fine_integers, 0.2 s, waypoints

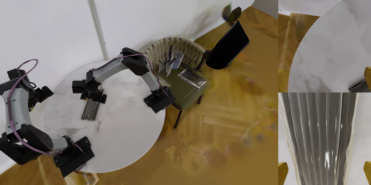R 195 64 53, 16 15 -98, -66 -72 -22, 94. L 270 304 189, 32 8 -94, 24 -97 0, 94. Camera -321 77 877, 41 -30 -86, -58 -81 0
19523,6397,5269,-27389,10589,-1376,9401,27040,30365,18915,-30323,-3703,-5109,9440

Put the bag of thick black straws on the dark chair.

20539,7325,3668,-27504,10784,-1154,9422,27042,30401,18918,-30301,-3706,-5112,9440
